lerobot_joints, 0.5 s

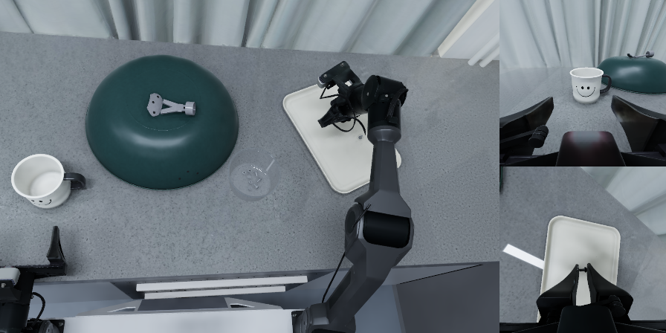R joints -10 112 -111 5 67 -45, 485 -355 99, 42 0 -91, 52 -82 24, 13. L joints 2 -2 3 -4 10 4, 184 300 69, 99 3 -12, 3 -100 -2, 100. Camera -4 4 847, 40 -17 -90, -4 -99 16
{"right_j1.pos": -10.0, "right_j2.pos": 112.3, "right_j3.pos": -110.6, "right_j4.pos": 5.3, "right_j5.pos": 66.9, "right_j6.pos": -45.5, "right_grip.pos": 13, "left_j1.pos": 1.8, "left_j2.pos": -2.4, "left_j3.pos": 2.8, "left_j4.pos": -3.8, "left_j5.pos": 10.1, "left_j6.pos": 4.0, "left_grip.pos": 100}

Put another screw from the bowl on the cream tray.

{"right_j1.pos": -13.3, "right_j2.pos": 123.2, "right_j3.pos": -125.1, "right_j4.pos": 0.3, "right_j5.pos": 69.3, "right_j6.pos": -34.7, "right_grip.pos": 8, "left_j1.pos": 1.8, "left_j2.pos": -2.4, "left_j3.pos": 2.8, "left_j4.pos": -3.8, "left_j5.pos": 10.1, "left_j6.pos": 4.0, "left_grip.pos": 100}
